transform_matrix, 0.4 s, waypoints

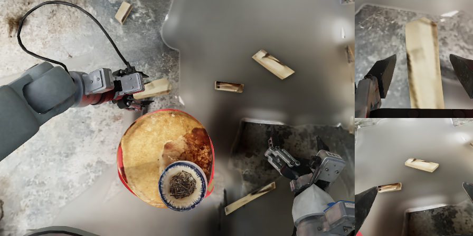R 419 -216 222, 80 12 -59, 15 -99 0, 101. L 432 105 17, 38 -60 -70, -85 -53 0, 66. Camera 271 106 835, 14 -12 -98, 33 -93 16
right matrix: 0.579 0.145 0.802 0.419 0.085 -0.989 0.118 -0.216 0.811 0.000 -0.585 0.222; gripper: 0.101
left matrix: 0.370 -0.849 0.378 0.432 -0.599 -0.529 -0.601 0.105 0.710 -0.004 -0.704 0.017; gripper: 0.066

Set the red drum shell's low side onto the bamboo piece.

left matrix: 0.369 -0.849 0.378 0.432 -0.599 -0.529 -0.601 0.106 0.710 -0.005 -0.704 0.024; gripper: 0.068
